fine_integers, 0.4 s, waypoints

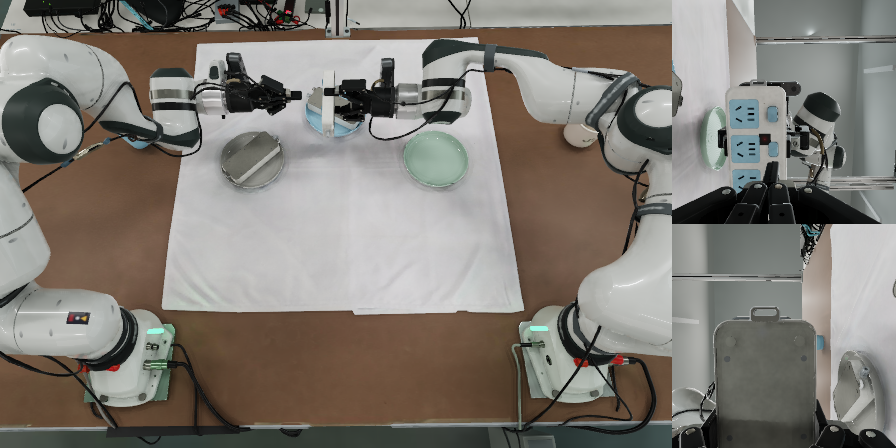R 569 43 185, 7 100 -3, 1 -3 -100, 71. L 569 118 208, 1 -100 1, 0 1 100, 1. Camera -95 18 1033, 36 1 -93, -1 -100 -1
56901,4310,18496,-16028,455,-677,7067,56917,11774,20817,15600,16,68,53

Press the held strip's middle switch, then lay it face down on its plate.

56939,4217,18564,-15991,443,-680,3048,57247,8190,20468,15479,-376,-443,4
